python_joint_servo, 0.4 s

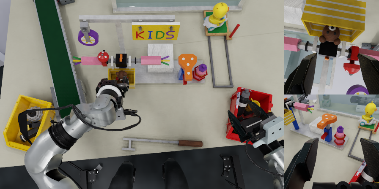R joints 34 -68 -48 -21 76 20 29, 276 -257 199, 88 44 -16, 44 -90 0, 59. L joints -83 56 -50 -8 46 -31 -70, 376 88 174, 72 -7 -69, -4 99 -15, 53. Camera 138 14 821, 28 0 -96, -2 -100 0
right.servo_j([0.591, -1.179, -0.841, -0.373, 1.335, 0.348, 0.508])
right.gripper.move(0.059)
left.servo_j([-1.442, 0.981, -0.880, -0.137, 0.800, -0.532, -1.220])
left.gripper.move(0.053)

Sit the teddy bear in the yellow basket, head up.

right.gripper.move(0.060)
left.servo_j([-1.251, 1.136, -0.706, -0.208, 0.628, -0.362, -1.080])
left.gripper.move(0.054)
